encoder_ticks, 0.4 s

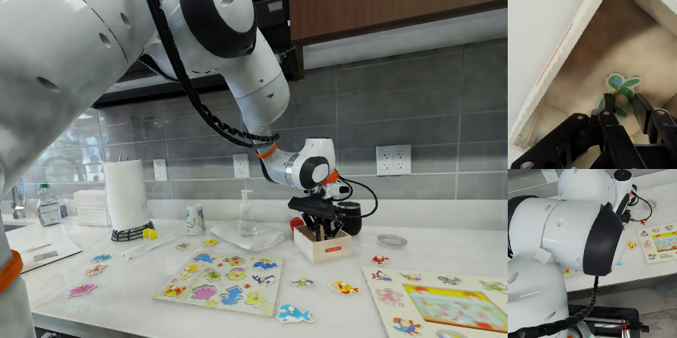R joints -18 41 1 -101 8 152 -8, 672 -197 26, 18 2 -98, 27 96 7, 21. Camera -8 -313 352, 88 46 -11, 46 -89 -7
1842,2516,2061,897,2135,3773,1953,21

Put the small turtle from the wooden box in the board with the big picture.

1842,2516,2061,895,2135,3773,1953,15
